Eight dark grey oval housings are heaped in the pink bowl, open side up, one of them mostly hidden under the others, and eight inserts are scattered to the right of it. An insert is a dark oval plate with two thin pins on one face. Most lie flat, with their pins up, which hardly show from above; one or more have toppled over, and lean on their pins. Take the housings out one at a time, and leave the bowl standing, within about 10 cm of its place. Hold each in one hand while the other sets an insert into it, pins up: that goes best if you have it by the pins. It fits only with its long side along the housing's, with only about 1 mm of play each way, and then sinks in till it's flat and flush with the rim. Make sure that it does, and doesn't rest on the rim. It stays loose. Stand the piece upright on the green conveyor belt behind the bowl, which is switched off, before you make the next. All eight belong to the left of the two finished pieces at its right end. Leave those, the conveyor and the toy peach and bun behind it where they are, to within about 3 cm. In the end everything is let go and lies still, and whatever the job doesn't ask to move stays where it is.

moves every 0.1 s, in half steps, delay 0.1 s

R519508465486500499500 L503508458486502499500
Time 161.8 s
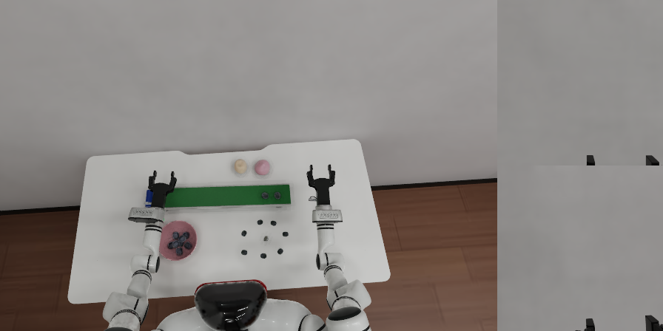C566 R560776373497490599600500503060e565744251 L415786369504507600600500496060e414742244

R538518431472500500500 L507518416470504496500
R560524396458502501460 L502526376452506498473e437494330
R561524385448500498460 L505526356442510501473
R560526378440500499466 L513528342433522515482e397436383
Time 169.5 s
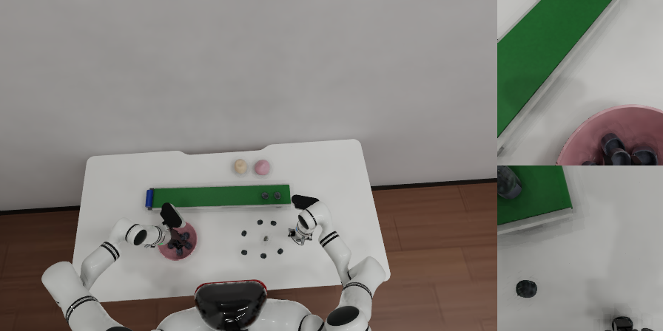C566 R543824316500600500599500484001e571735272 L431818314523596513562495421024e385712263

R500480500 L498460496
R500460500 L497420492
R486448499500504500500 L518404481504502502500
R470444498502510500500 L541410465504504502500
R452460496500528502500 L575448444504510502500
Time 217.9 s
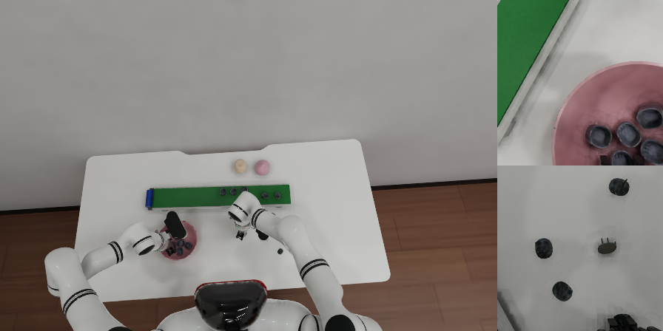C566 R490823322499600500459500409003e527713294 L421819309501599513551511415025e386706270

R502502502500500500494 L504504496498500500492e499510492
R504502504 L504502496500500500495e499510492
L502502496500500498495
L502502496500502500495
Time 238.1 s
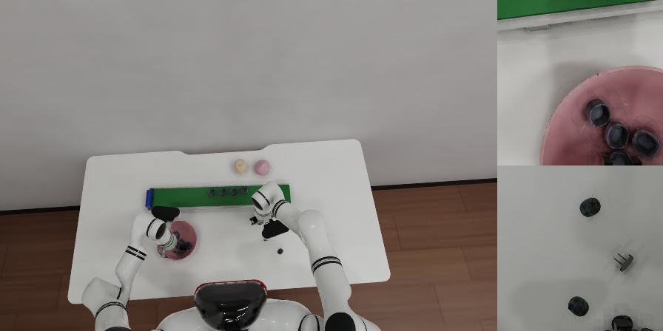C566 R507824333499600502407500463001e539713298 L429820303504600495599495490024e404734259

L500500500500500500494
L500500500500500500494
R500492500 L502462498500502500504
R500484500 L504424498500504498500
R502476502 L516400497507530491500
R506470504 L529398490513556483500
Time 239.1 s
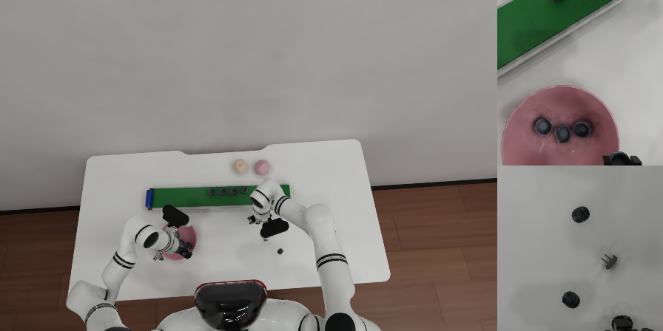C566 R505815331498600502407499463001e543708301 L444799298519598502576486437024e397731255

R483482481498494502500 L579514468523562484500
R481486480498494502500 L581522468525562484500
R478490478498494502500 L564554475527560486500
R476490476498492504500 L548584482527558486500
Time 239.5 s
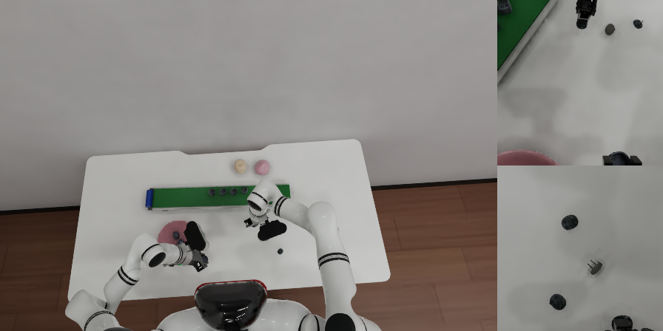C566 R500812327496600500409496459001e544706302 L459804292533594508537495407024e397734248

R476490476498492504500 L519594487513530493500
R476490476498494504500 L502586496
R476490476498494504500 L498556502
R476492476498492504500 L500534498
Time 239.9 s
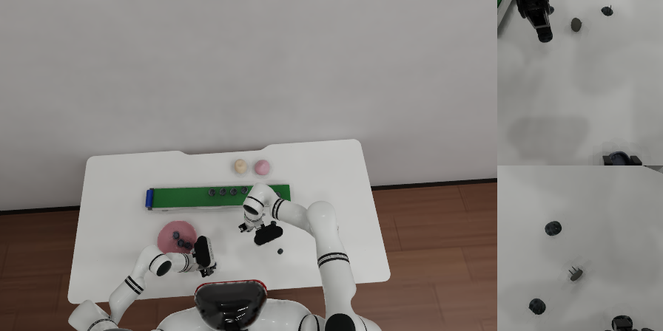C566 R495810321493600498411493455001e544705302 L461821291536593508524500403024e398736242

R476490476500492504500 L502514502502500500514
R474490474500494504500 L500504500500500500506e496496504
R474492476498492504500 L502496500510488479500e476492450
R476492478498492504500 L500494502519474459500
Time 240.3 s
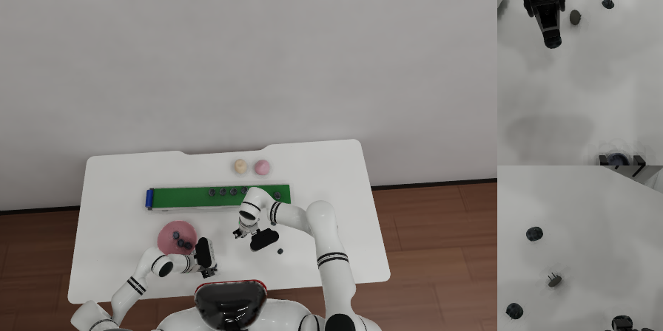C566 R490809317490599497414490451001e543705302 L464822292542590513525502403031e398736237

R474492474498494504500 L486500495518466453500
R472492472498494504500 L488502499518464451500
R472492474498492504500 L486504503513468461500
R472492474500494504500 L486508501506472470500
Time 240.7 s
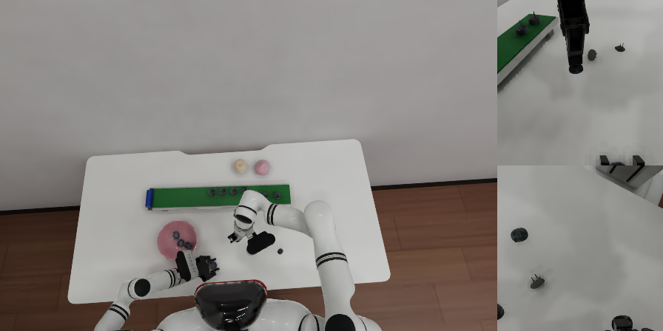C566 R485807312488599495416487447001e541704302 L462822290563570534544504410031e397736221

R474492472500494504500 L498500504508478473500
R474492474500492504500 L502502500506482470500
R474492476 L500502500504484476500
R472494476 L502500502501488484500
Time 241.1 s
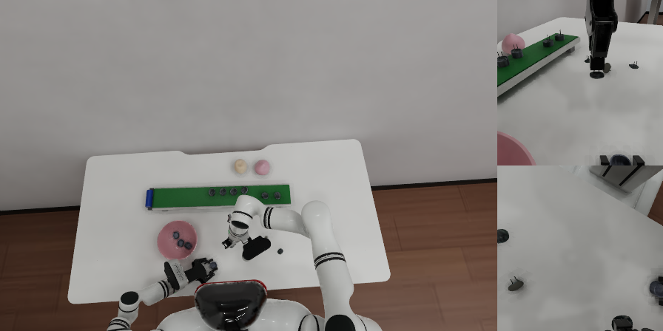C566 R479805306486599494418484445001e539704301 L462822291570555546555501416031e405739215

R470496474 L502500500501494492487
R472498476 L500498502500498498487
R474502476 L500492502502500500491
R476504478 L500486502502500500494
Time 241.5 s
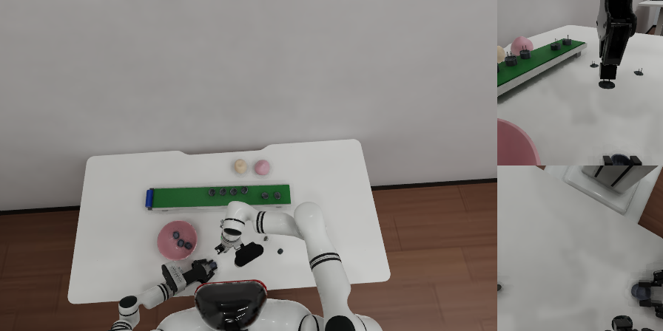C566 R473805301485599493418484445001e534704301 L462821291570553548556500417024e406739213

R477506482 L498464500500500500494
R479506486 L496444500500500500494
R483506491 L496450500502502502504
R487506493 L496468498
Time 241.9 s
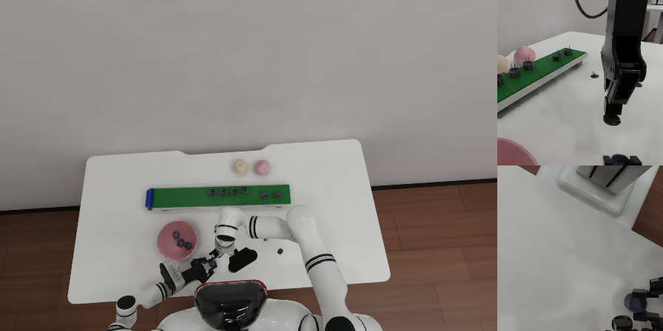C566 R469806298486599493418484444001e531705299 L462813291570553548557499418024e404737211

R488506495 L498484498
R488504495 L498496500
R494502498
hold
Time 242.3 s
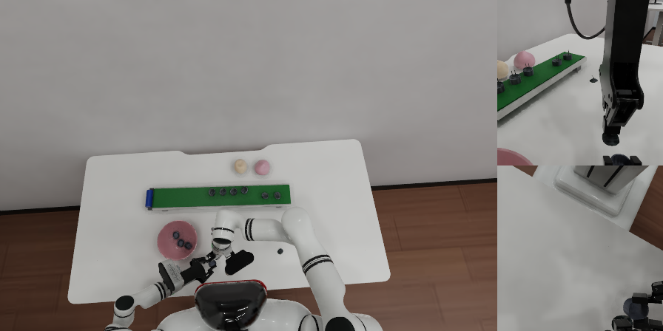C566 R467807297486599493418484445001e528706298 L462812291570553547556500417024e402736209

hold
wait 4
R491502483498512500500
R483504467498522500500
R477506464498512500500
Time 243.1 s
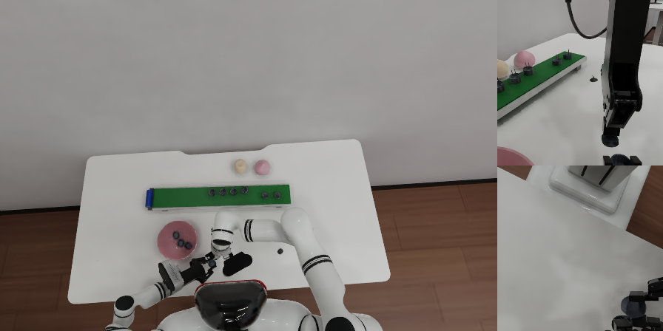C566 R465807293485599494413484453001e527706298 L462812291570553547556500417024e402736209

R478508474
R487510491
R494512498
R500510502
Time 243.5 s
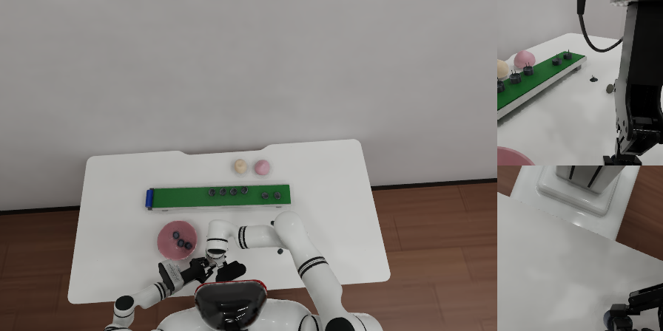C566 R462809291485599494413484453001e524707296 L462812291570553547556500417024e402735209

R502508502e496490502
R504506500e498488504
R506502506
R507500507
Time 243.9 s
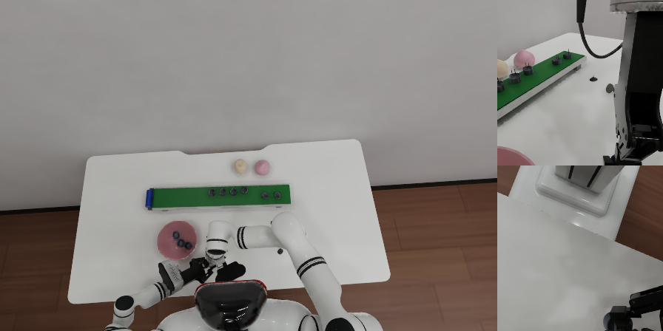C566 R462810290485599493413483453001e523706296 L462812291570554547556500417024e402735209

R507500507
R506502502
R504502502
R502500502502500500514
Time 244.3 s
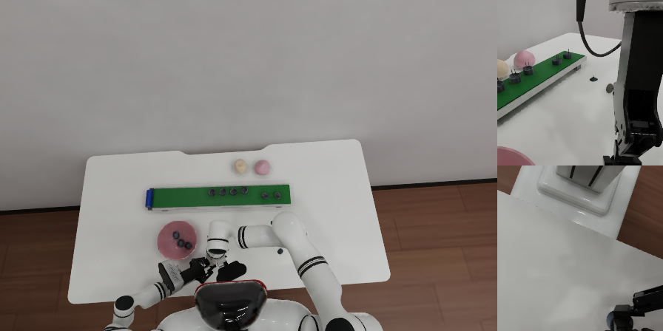C566 R463810291485599494413484453001e524706297 L462812291570554547556500417024e402735209

R502500502502500500509
R502498502500500500506
R500496502
R500484502
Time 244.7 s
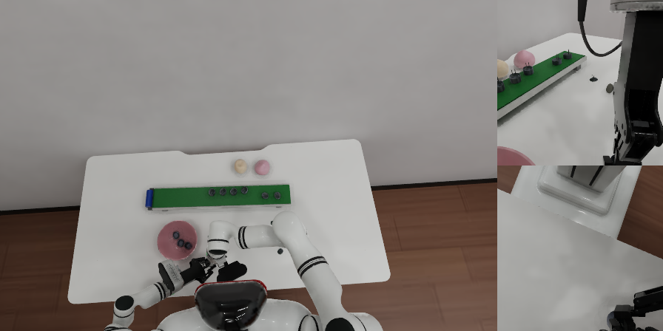C566 R463809291485599494413484453009e524705297 L462812291570553547556500417024e402735209

R498472500
R503470508
R511474515
R513484519
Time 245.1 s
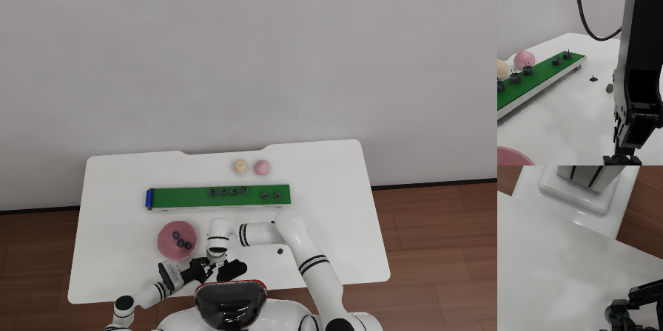C566 R464805293485599494413484453009e525703298 L462812291570553547556500417024e402735209

R509492513
R507496511
R507496511
R507496513
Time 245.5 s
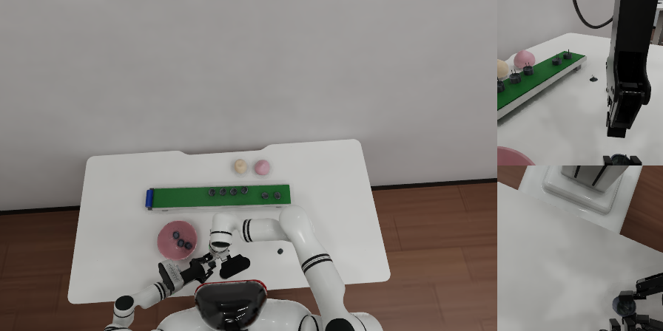C566 R466804295485599494413484453009e527702299 L462812291570553547556500417024e402735209

R505496510
R502498506
hold
hold
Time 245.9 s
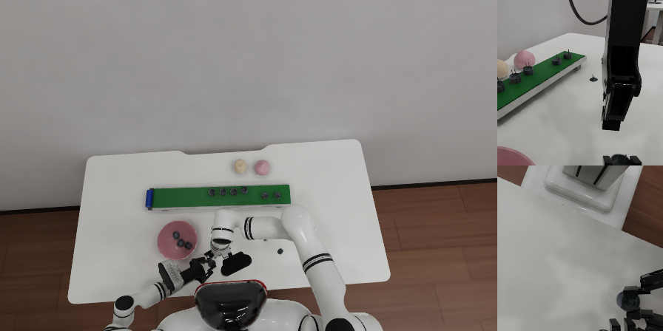C566 R467803297485599494413484453009e531701301 L462812291570553547556500417024e402736210

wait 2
R533492483 L520486532500496500500
R567484465 L537472565500494500500
R596500500498524494500 L557462593502490502500
R603518542497548490500 L562468601500486506500
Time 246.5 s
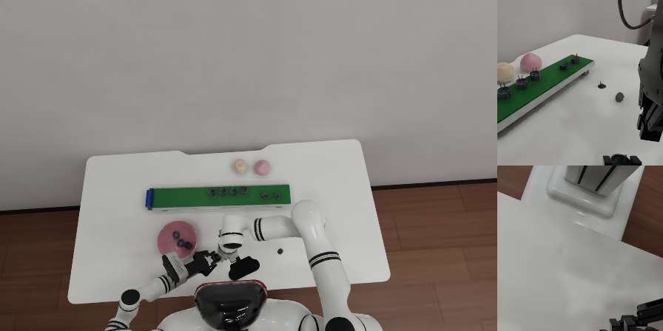C566 R477802293486599494409484460009e538701302 L467808302567555550562497421024e402737216

R605530567497568484500 L568476606502484506500
R601532562497580484500e557524494 L566482610506484506500
R599530562501582484500e555528492 L570490608504482506500
R601530564501582484500 L568496608502478504500
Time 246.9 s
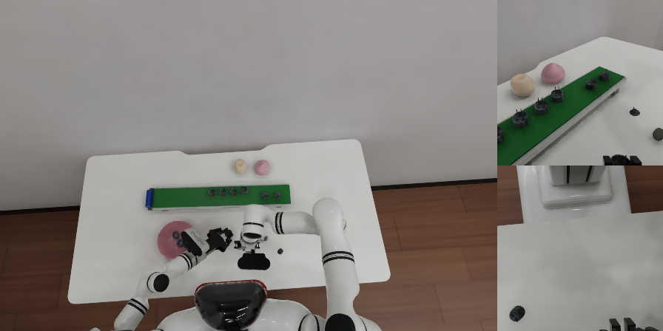C566 R500809308496600498402496521009e551703302 L481806327555558560574500433024e412743231

R586526555501558490500 L570498606500480502500e609524567
R574522548502538494500 L570500604498482500500e556500603
R540512527502518496500 L570500606502490502500
R513504511 L568500604506500506500
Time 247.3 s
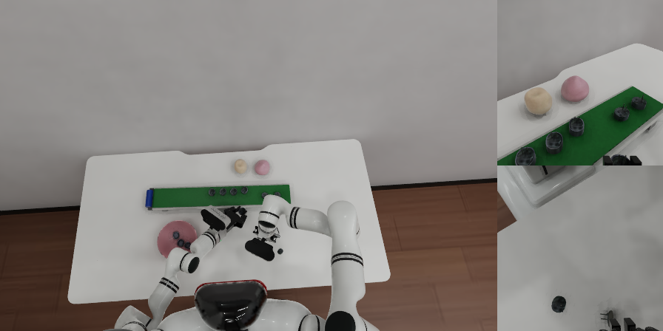C566 R512812316500600500410500544009e557705301 L492806345548559565582497443024e425745245

L547518568504504504500
L525534536504504504500
L505538508
Re502510496 L504520502
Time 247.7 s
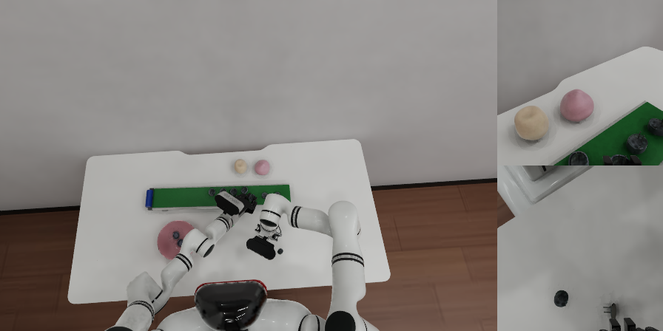C566 R512812316500600500410500544009e557705301 L498812355547559565581500442024e430740261

Re504510496 L504506500502502500514
L502504498502502500513
L500502500500500500510
hold
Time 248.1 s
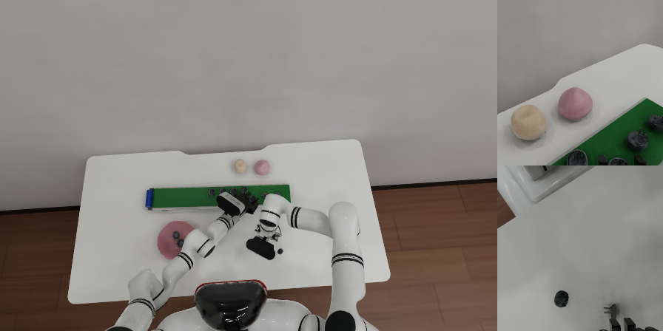C566 R512812316500600500410500544009e557706301 L498812355548559566581500441035e430739262

hold
hold
hold
hold
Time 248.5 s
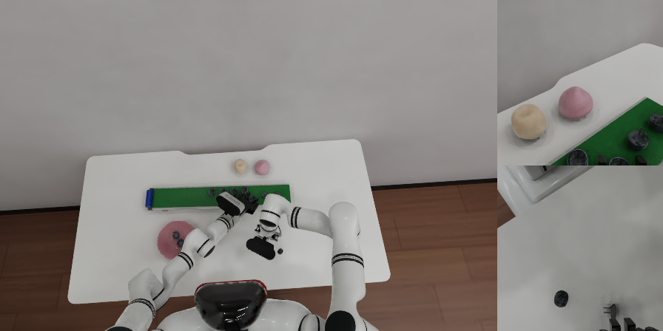C566 R512812316500600500410500544009e557706301 L498812355548559565581500441036e430739262

hold
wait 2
R515524493500500500490 L495476490
R531550486500500500490 L487452481
R527556488 L453442466498494504500
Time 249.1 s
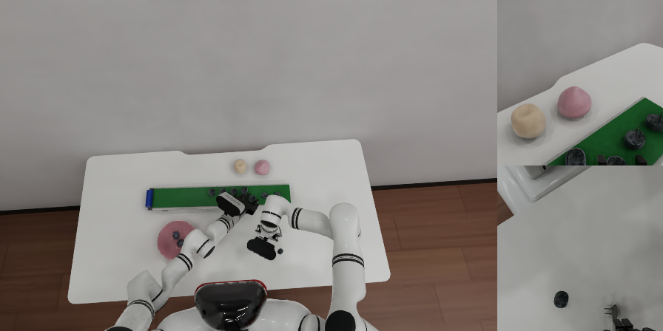C566 R514816315500600500410500543000e558708300 L498808353548559565581499441036e427741258

R508550497 L422450452493490507500
R490528505 L394468439489482511500e431508436
R486510505e487518493 L385484435487476515500e436502443
R481500509e486512497 L379492432486474521500
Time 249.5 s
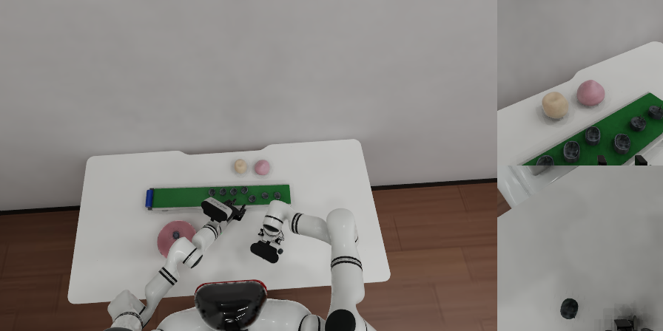C566 R514823315500600500410500543000e556713298 L476801340532569565589502454036e417744245

R479498506 L383488433484470519500
R483496509 L383486431484466519500
R481492509 L383486431486466519500e477496466
R487482507 L387492431488466519500e472492472
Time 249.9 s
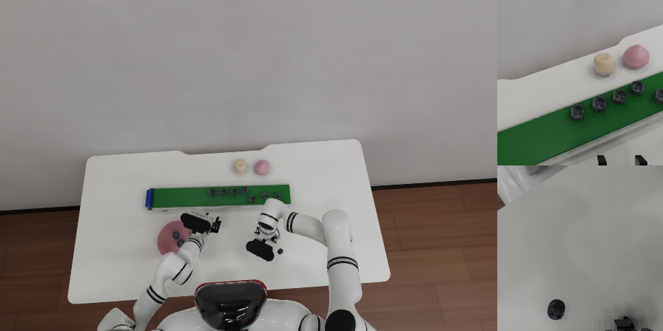C566 R511822316500600500410500543000e554713298 L453799326507578562597510476036e412744235

R492472505 L383494433490470521500
R489460507500500502515 L389522435492470519500
R487454509500500500515 L395546437495472518500
R491470507500502500512 L422566448495480514500e481490458
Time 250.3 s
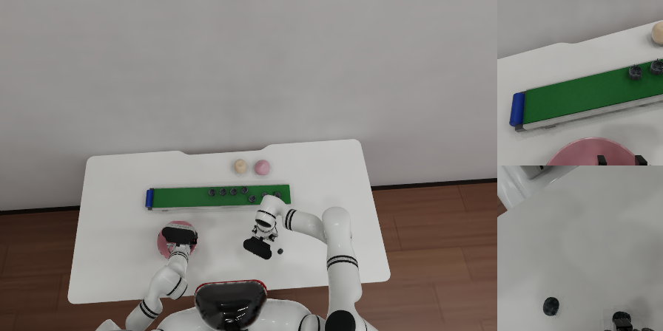C566 R508815317500600500410500543012e553711299 L431804314485581557598521496036e409743228

R496488506 L443570463497488510500e478490474
R502498504 L471542484500498506500
R502498502 L489514493
R502498502
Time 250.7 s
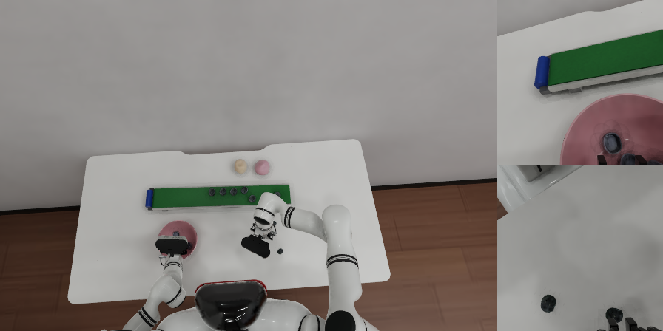C566 R508814317500600500410500544013e553710300 L426811310480580556597524499036e408742224

hold
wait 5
R500512502500520500500 L495510518502486494500
R502526504500540500500 L491522533507470489500
R500540502500536500500 L493532538507476491500
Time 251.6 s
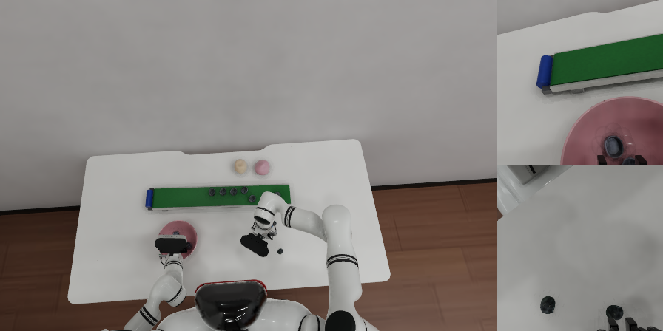C566 R509817318500600500419500559013e552711299 L425814314477580556597519512036e409743226

R500544498500526500500 L497538532504488494500e503504536
R498536498500514500500 L494532520e487498535
R500526496 L495522512
R500514498500500500486 L498512504498502502481
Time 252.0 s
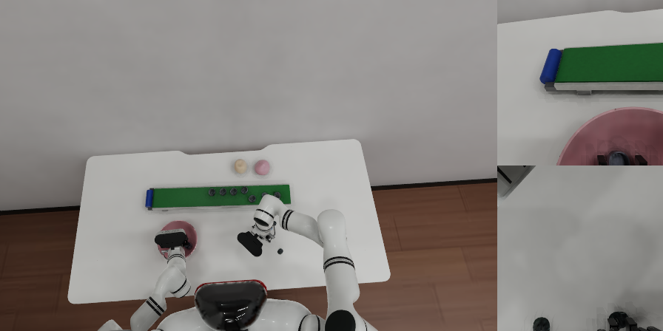C566 R508822318500600500425500566013e551715298 L424819318477579557597518516036e411744230

R502508498500498500486 L500504500498500500481
R502504498500498500494 L500500500500500500487e487496513
R502504498 L498500500500500500495e487496511
L498500500500502502495
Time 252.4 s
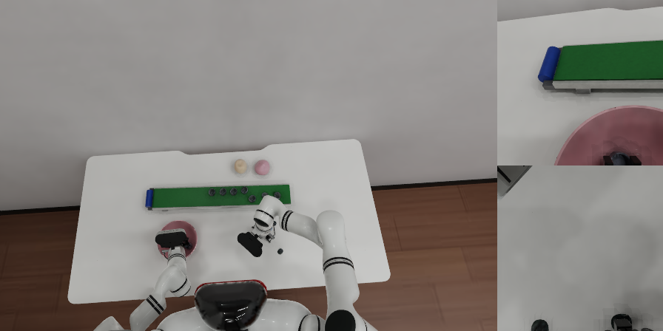C566 R508823318500600500425500566001e550715297 L424820318477579557597518515023e410743232

L498500500500500500495
L500500500500498498505
hold
hold
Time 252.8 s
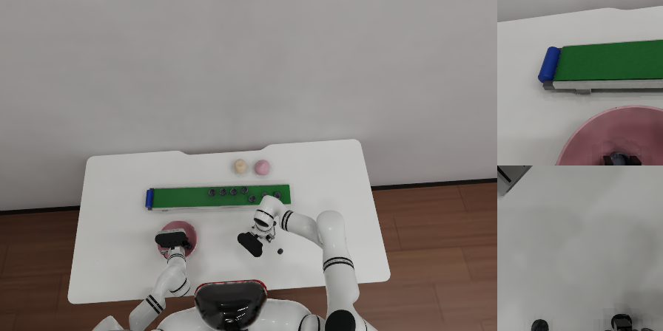C566 R508823318500600500424500565001e551715297 L424820318477579556597517516023e409743232

hold
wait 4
R500494498 L507462489498502502500
R500486498 L512424479
R500474500 L530400474486522501500
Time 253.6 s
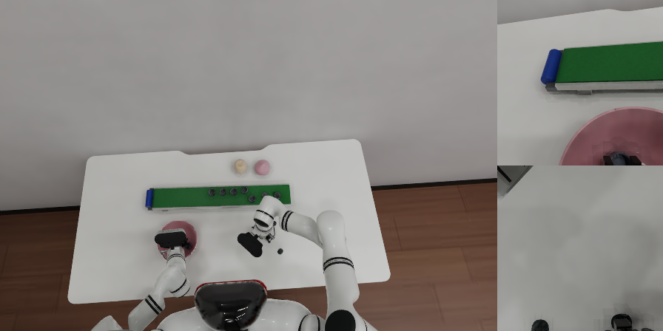C566 R509822318500600500424500565001e551714298 L426810315478581554598519511023e407742235

R500468504 L539400465472540504500
R492464501500494502500 L561428463472552502500
R486462497500488502500 L580466454470558500500e478478569
R480466494500480502500 L585494445470560500500e485480561
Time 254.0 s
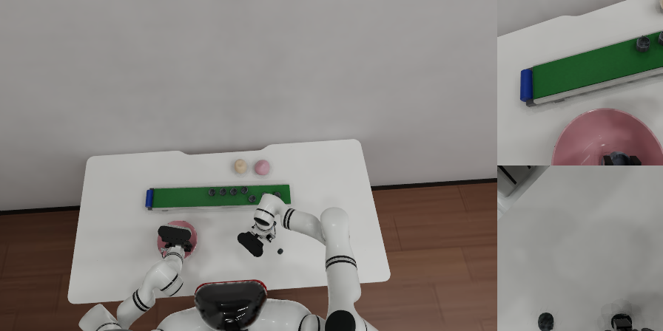C566 R507816317500600500420500561001e552711299 L440799305495592540593518470023e402738243

R477472492500474504500 L582498452474560498500
R477480492498474504500 L585510447476562494500
R477484492498474504500 L584514449479562492500
R475488492500474504500 L568552457483558489500
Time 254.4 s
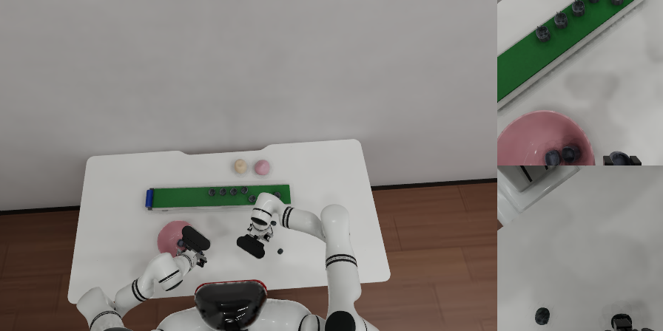C566 R504812316498600498411499546001e552709300 L455801295511596524574508433023e400735250

R475490490500474504500 L555586466487554487500
R473492488498472504500 L518598479490526495500
R475492490498474504500 L502590494
R475492490500476504500 L500562502
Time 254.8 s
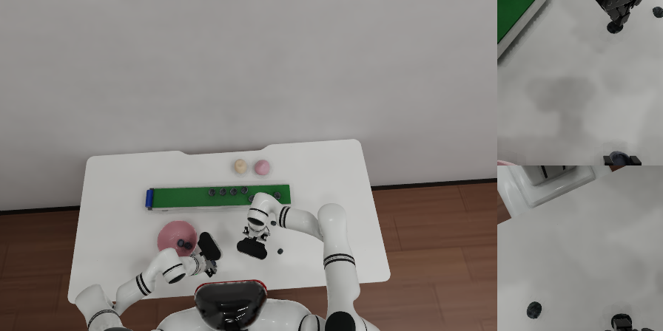C566 R499811314496600497404497526001e549708301 L461819291521597514556500417023e400735250

R477492490500474504500 L502538498
R475492488500472506500 L504516502500498498514
R475492490500474506500 L502506500500498500507
R475490490500474504500 L504498500511500483500
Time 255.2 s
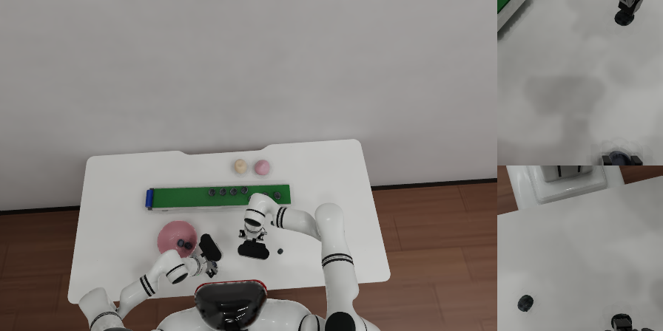C566 R496810312494600496401495509001e548708301 L461823291521597514557500418031e399735246

R473490490500474504500 L504494500523502466500
R475492490500474504500 L490500495527498460500
R477492490500474506500 L490500497527496460500
R477492490500474506500 L488504495518496469500
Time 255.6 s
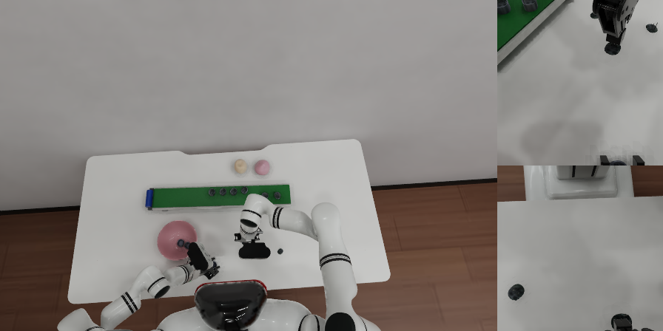C566 R492809310492600494401491487001e545707301 L463821291548582532555500417030e389731235

R475490490500474506500 L486504499514496479500
R473490490500474506500 L494502502514498481500
R473490490502474504500 L494502504514498481500
R473492490502474504500 L492502505516500481500
